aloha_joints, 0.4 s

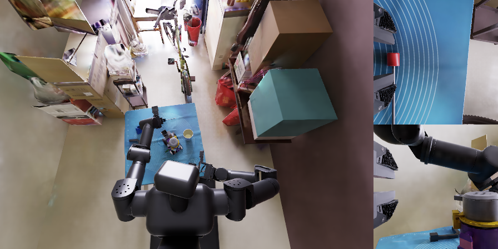R joints -27 -60 89 -129 -116 -7 16, 201 72 278, 26 96 -7, -3 -7 -100, 20. L joints -48 4 -16 -35 39 48 28, 603 217 28, 39 11 -91, 22 -98 -3, 47. Camera 74 -34 1341, 35 0 -94, -2 -100 -1
[-0.834, 0.077, -0.274, -0.611, 0.677, 0.839, 0.485, 0.57, -0.464, -1.046, 1.562, -2.255, -2.028, -0.116, 0.279, 0.24]

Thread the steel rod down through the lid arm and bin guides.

[-0.843, 0.075, -0.282, -0.596, 0.671, 0.835, 0.474, 0.05, -0.464, -1.046, 1.562, -2.255, -2.028, -0.116, 0.279, 0.25]
